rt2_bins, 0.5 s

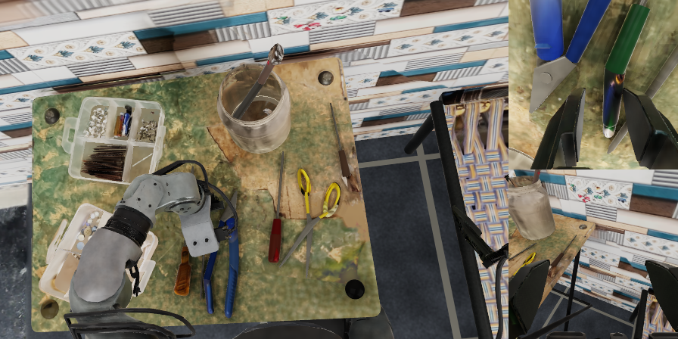R 240 -267 186, 87 41 -28, 42 -91 -5, 82. L 287 162 14, -1 -1 -100, -17 99 -1, 30. Camera 148 -9 848, 24 9 -97, -7 -99 -11

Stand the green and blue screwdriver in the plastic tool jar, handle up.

0 128 128 128 128 128 128 0 130 127 129 126 128 127 161
